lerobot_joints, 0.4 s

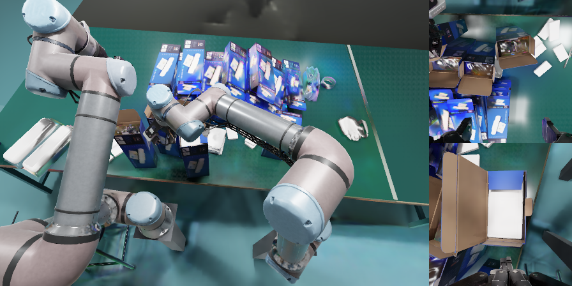R joints 142 -75 90 -112 -96 -53, 303 252 418, 16 4 -99, -95 -25 -17, 0. L joints 87 -119 97 -94 -87 -1, 370 435 688, 46 4 -89, -1 100 3, 87. Camera -194 46 1226, 51 3 -86, 9 -100 2
{"right_j1.pos": 142.0, "right_j2.pos": -74.6, "right_j3.pos": 89.6, "right_j4.pos": -112.2, "right_j5.pos": -96.2, "right_j6.pos": -52.6, "right_grip.pos": 0, "left_j1.pos": 87.4, "left_j2.pos": -119.0, "left_j3.pos": 96.5, "left_j4.pos": -93.9, "left_j5.pos": -86.7, "left_j6.pos": -1.4, "left_grip.pos": 100}

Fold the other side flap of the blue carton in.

{"right_j1.pos": 141.9, "right_j2.pos": -73.8, "right_j3.pos": 92.2, "right_j4.pos": -115.7, "right_j5.pos": -96.2, "right_j6.pos": -52.2, "right_grip.pos": 0, "left_j1.pos": 87.4, "left_j2.pos": -119.0, "left_j3.pos": 96.5, "left_j4.pos": -93.9, "left_j5.pos": -86.7, "left_j6.pos": -1.4, "left_grip.pos": 100}
